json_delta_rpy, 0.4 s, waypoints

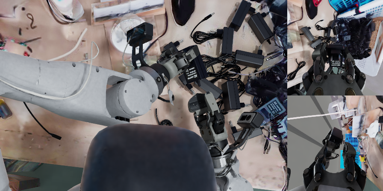R 333 -128 237, 91 36 21, 9 32 -94, 51. L 428 -76 260, 62 -53 -58, 17 -63 76, 53. Camera 142 0 1280, 17 2 -99, 10 -100 0

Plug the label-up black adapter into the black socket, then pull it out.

{"right": {"position": {"x": -0.5, "y": 1.4, "z": 0.5}, "rotation": {"roll": 44.0, "pitch": 11.3, "yaw": 14.9}}, "left": {"position": {"x": 0.0, "y": -1.1, "z": 0.9}, "rotation": {"roll": -0.2, "pitch": 0.0, "yaw": 0.2}, "grip": 0.09}}
